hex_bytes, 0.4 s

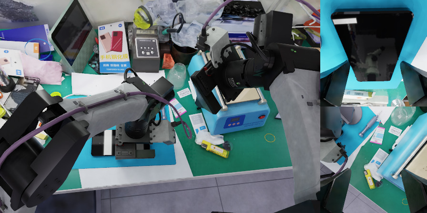R 194 516 340, -44 80 42, 64 -5 76, 86. L -13 706 268, -2 100 -2, 5 -2 -100, 87. Camera 725, 12 87 48, 99 -14 0

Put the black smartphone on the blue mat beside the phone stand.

8008008008008008000007F481181D7EE7FF7F90C0
